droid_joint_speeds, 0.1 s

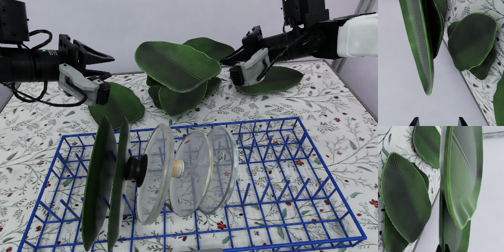R joints 17 127 103 -9 -43 -108, 530 -115 182, 38 83 -41, 26 33 91, 2. L joints -18 109 81 -2 30 111, 489 152 211, 57 -71 -42, -19 39 -90, 36. Camera 37 -11 486, 69 -1 -73, -6 -100 -3

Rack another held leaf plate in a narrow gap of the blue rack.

[0.00, 0.00, 0.00, 0.00, 0.00, 0.00, 1.00, 0.00, 0.06, 0.07, -0.02, 0.01, 0.00, 0.62]
